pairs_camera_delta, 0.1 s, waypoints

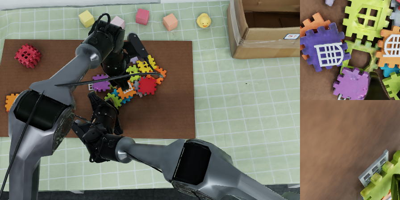R -121 7 996, 0 -44 90, -50 -78 -38, 0. L -94 -62 975, 0 38 93, 46 82 -34, 37. Camera 971, 0 -34 -94

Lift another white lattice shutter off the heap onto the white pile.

R: position x=+4 y=+5 z=+7 rotation rx=-1.5 ry=+0.6 rz=+0.2 grip=+1 | L: position x=+12 y=+4 z=-1 rotation rx=+1.6 ry=+0.4 rz=-0.4 grip=-1
